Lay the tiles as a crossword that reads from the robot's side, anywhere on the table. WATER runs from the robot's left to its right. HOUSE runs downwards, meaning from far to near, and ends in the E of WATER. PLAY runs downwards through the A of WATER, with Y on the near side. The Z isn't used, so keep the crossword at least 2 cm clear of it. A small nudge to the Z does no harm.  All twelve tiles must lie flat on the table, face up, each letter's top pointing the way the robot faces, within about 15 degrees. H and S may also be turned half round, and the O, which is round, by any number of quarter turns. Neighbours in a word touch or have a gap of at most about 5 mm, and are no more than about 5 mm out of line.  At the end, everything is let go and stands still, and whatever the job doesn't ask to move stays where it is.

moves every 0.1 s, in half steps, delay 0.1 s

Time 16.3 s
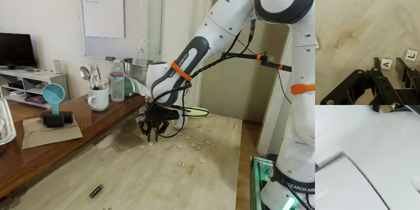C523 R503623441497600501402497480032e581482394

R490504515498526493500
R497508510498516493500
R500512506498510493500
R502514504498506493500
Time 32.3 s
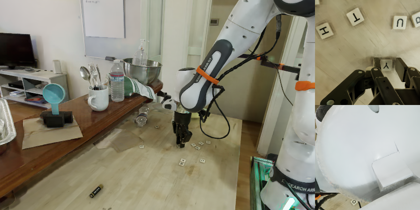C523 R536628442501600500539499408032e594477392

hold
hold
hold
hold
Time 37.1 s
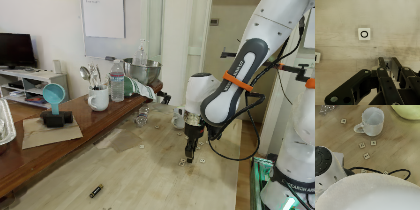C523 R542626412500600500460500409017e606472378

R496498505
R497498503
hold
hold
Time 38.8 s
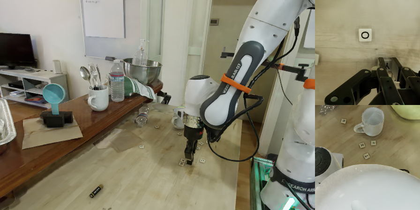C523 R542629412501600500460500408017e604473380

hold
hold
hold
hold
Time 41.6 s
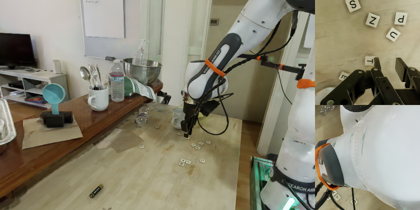C523 R546622454499600503441501419032e601475391

R505510531493502496500
R503508524494502498500
R504508520493502499500
R504504514493502499500
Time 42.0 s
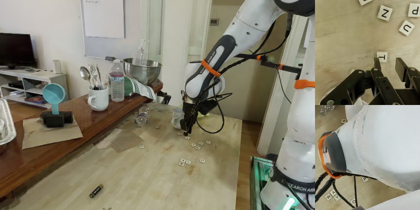C523 R546624459500600503439502421032e599476394

R502508507493500499500
R500512500493500499500
R498516496494498500500
R498516496494498500500
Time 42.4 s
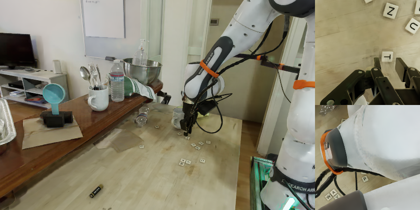C523 R547625461500600502438502422032e597477396

R497510497
R494504500
R493500499
R493498499
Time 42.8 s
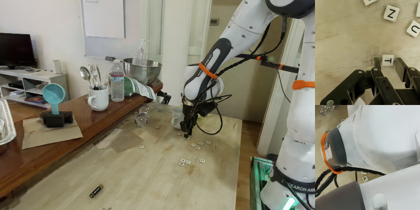C523 R547627460501600501438502422032e596478397

R496498499
R496500499
hold
hold
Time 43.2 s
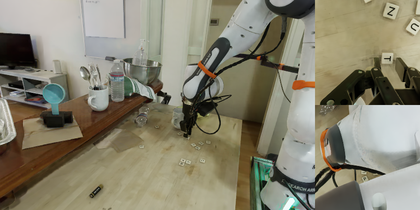C523 R547627461500600500438500421032e596478397

hold
hold
R501506498
R501510498
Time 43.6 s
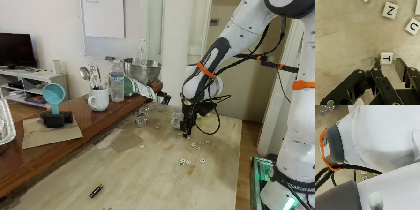C523 R546627461500600500439500421032e595478398

R500516500
R499514502
R499512502
R499510502
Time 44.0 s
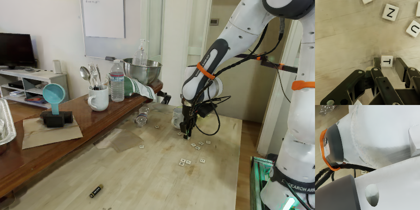C523 R547629460501600499438500421032e595479398

R497508500
R497504500
hold
hold
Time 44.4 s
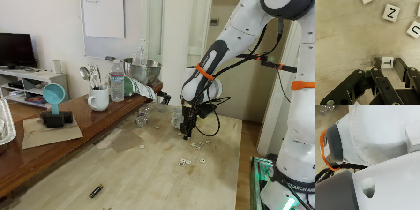C523 R547630460501600499439500421032e594479399

hold
R499502502502498501469
R500502500502498501469
R500502500502500501472
R503502497500500500482
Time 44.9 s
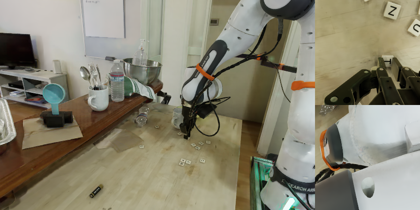C523 R546629460500600500439500421018e594479399

R501502496500500500483
R501502496500500500483
R501482496
R501460496
R500454479500516500490
R496446462500534500490
R495454432498550499490
R493464413497556497490
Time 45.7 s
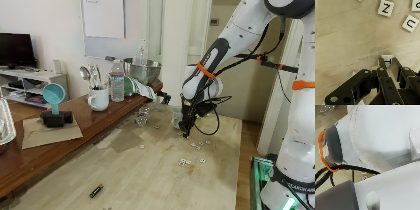C523 R545627459499600501433500426017e596478397

R494472403497560497490
R495476401498560496490
R497478408500560497490
R496478415500560497490
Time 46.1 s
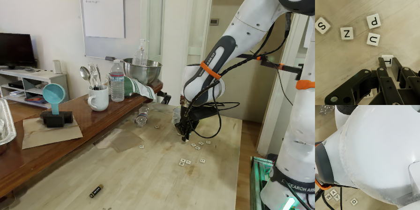C523 R542625447499600499415499448017e598476391

R499480425503560497490
R498480429503562497490
R498480435504562498490
R497482439504560498490
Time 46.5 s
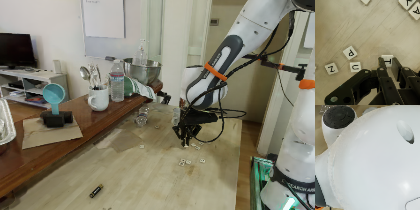C523 R540625436499600498403499475017e601474387

R497482445504560498490
R499482449504560498490
R499488455504562498490
R500490457504560498490
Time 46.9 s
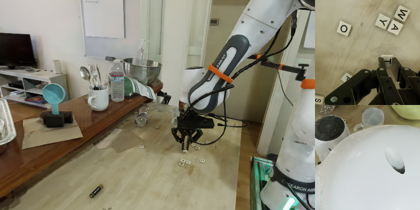C523 R539625428500600498400500503017e602473384

R502492470504544498490
R501494474503542500490
R501494477503542500490
R501494480503540500490
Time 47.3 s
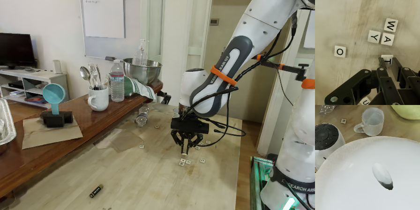C523 R538625423500600499403500526017e602473383

R502498483503528500490
R502502489503518500490
R502506491503512500490
R502508494501508498490
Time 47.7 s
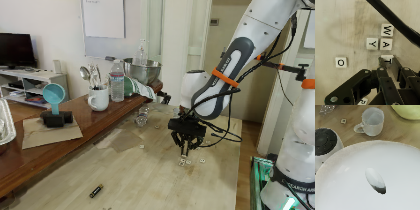C523 R538626421499600499407500537017e602473383

R501506496501506498490
R500504497
hold
hold
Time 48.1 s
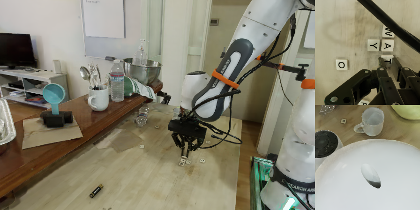C523 R539627421499600499408499538017e601473383

hold
R498496499
R498496499
hold
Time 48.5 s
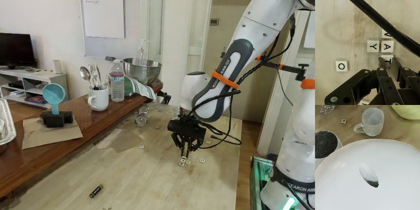C523 R538628421499600499408499540017e601474383

hold
R502496504
R502496504
R502496504
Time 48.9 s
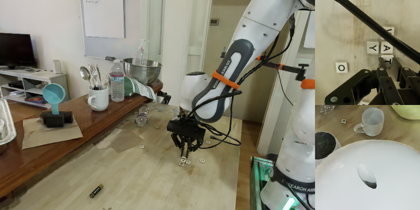C523 R538628420499600500408500540017e601474383

R502496501
hold
hold
hold
R502504501
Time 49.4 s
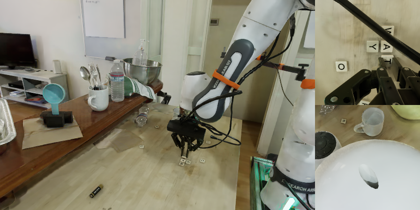C523 R538627421499600500408499540017e601474383

R502510501
R502516501
R503518500
R503520497
R501520496
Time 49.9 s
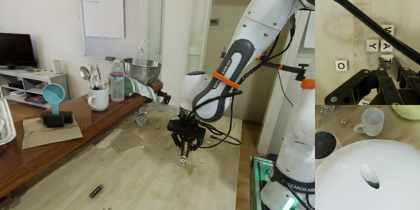C523 R538627421500600500408499540017e601474383

R500518497
R500516497
R498514499
R498514499
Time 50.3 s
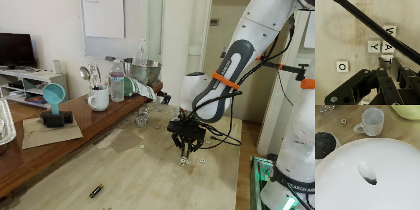C523 R539628421500600500408500540017e601474384

R497512500
R497510500
R497506500
R500500500
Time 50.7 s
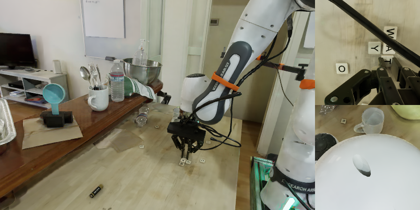C523 R539629421500600500408500540017e600474384

hold
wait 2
R500500500500500500514
R500500500500500500514
R500500500500500500514
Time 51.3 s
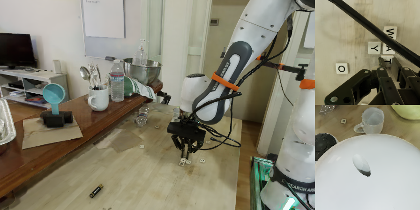C523 R539629421500600500408500540021e600474384

R500498500500500500506
R500478500
R500456500
R503448524504488498500
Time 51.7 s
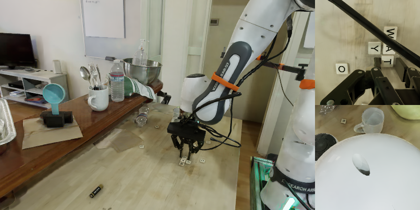C523 R539629421500600500408500540032e600474384

R509444548507476495500
R515454574510468495500
R523468593508466494500
R525480590507470492500
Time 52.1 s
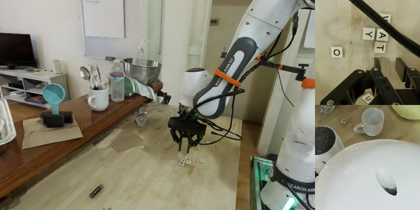C523 R538624427499600505405498532032e603473383

R525486593507468492500
R523492593507466492500
R517496578505470494500
R515498584508466494500
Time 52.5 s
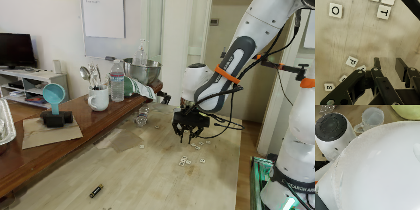C523 R541622440500600510402498519032e604473385

R514500591510462495500
R510500572507470495500
R510500577507468498500
R510500580508464499500
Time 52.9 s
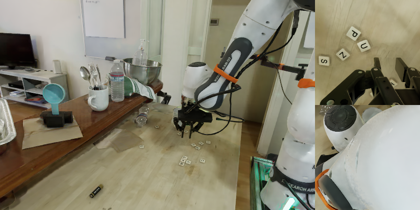C523 R543622450500599514400499505032e602474389

R511500589511458499500
R514500591513456498500
R514500588514456499500
R512500581513456500500
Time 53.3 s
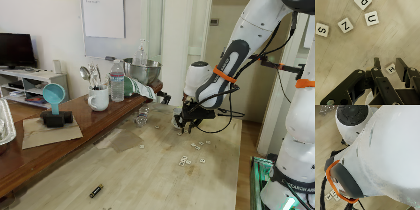C523 R544621461497598519401499487032e601475393

R510504574513456500500
R511508564513458500500
R508508552510466501500
R509508545510468501500
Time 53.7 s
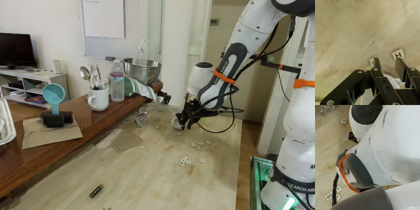C523 R545622470491597524405499469032e600477397

R507506541510470501500
R506506536510470501500
R506504529506476500500
R503508521504484498500
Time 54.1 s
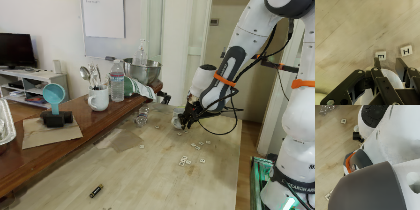C523 R546623474486595527410499457032e599478400

R503510515503490500500
R500514513503494500500
R500516513501494498500
R502510513503494497500
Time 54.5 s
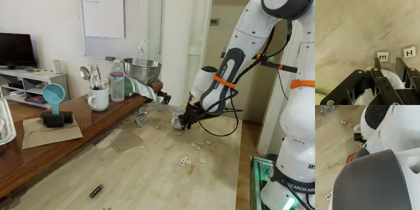C523 R546625474485595527411499455032e598479402

R501504514503494497500
R503500515503494497500
R503496515
R503496515
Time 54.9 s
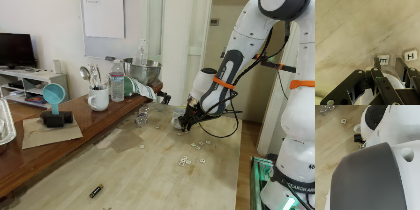C523 R546627474485595526411499454032e597480403

R503496515
R502498513
R503500508
hold
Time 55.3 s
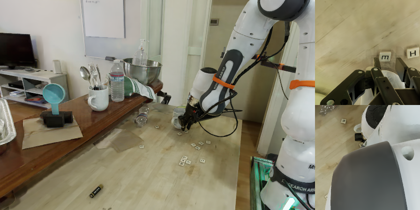C523 R546626476485595527412500453032e597480404

hold
hold
hold
hold
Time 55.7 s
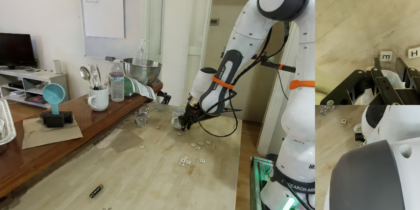C523 R546626476485595527412500452032e597480404

hold
R501504498
R501510498
R501510498
R500512497
R500510497
R498506499
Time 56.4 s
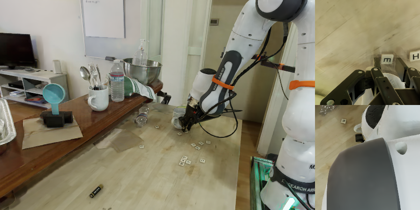C523 R547628476486595527412501452032e596480404

R497504500
R497500500
R494500500
R494500500
R494500500
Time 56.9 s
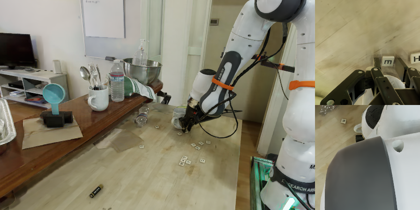C523 R547628476486595527413501452032e596481404

hold
hold
hold
hold
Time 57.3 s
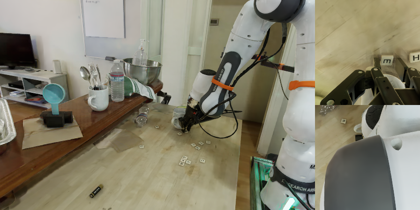C523 R547628476486595527413501451032e595481405

R501500498500500500469
R501500498500500500469
R501500498500500500472
R501500498500500500482
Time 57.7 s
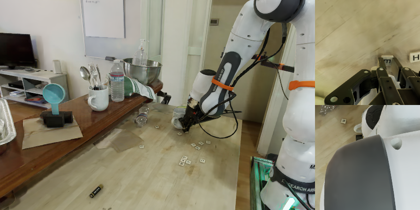C523 R547629476486595527412500452018e595481405

R501500498500498500484
R501500498500498500484
R501480498500498500484
R501458498
R499450473500512500490
R499448449500524500490
R499458415500532497490
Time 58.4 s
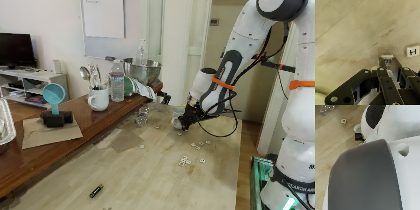C523 R545626476485595528411499454017e597480403

R499470394498536496490
R504478400498534496490
R507482403498536496490
R509482407500538497490
